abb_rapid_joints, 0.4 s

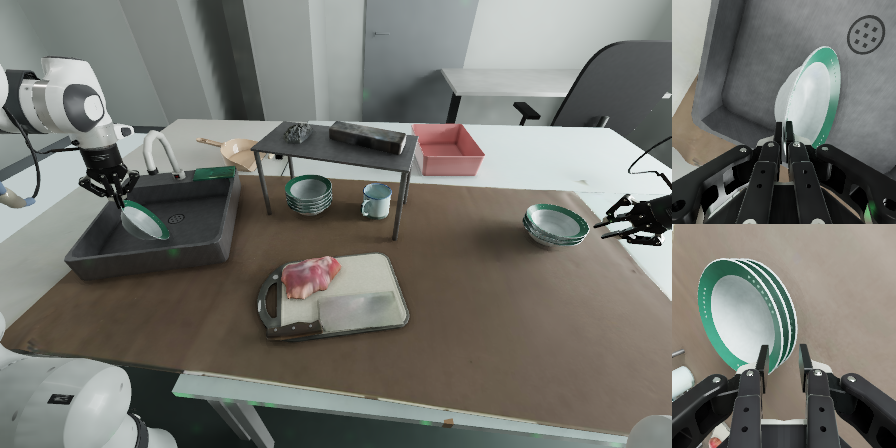R joints -16 10 -15 -122 50 131 -17, 570 -615 105, 42 39 -82, -60 -56 -57, 29. L joints 1 1 20 -115 8 114 -18, 483 673 171, -12 10 -99, 63 -76 -15, 6. Camera -73 3 623, 75 11 -65, 12 -99 -2
T_ROB_R: MoveAbsJ [-16.1,9.7,-15.0,-121.9,50.4,130.7,-17.0], vmax, fine, tool0;
T_ROB_R: g_MoveTo 29.4;
T_ROB_L: MoveAbsJ [1.0,1.4,19.9,-114.5,7.7,113.5,-18.3], vmax, fine, tool0;
T_ROB_L: g_MoveTo 6.1;

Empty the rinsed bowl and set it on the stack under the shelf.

T_ROB_R: g_MoveTo 29.9;
T_ROB_L: MoveAbsJ [1.7,-0.5,21.1,-115.7,-0.9,116.0,-11.3], vmax, fine, tool0;
T_ROB_L: g_MoveTo 0.3;
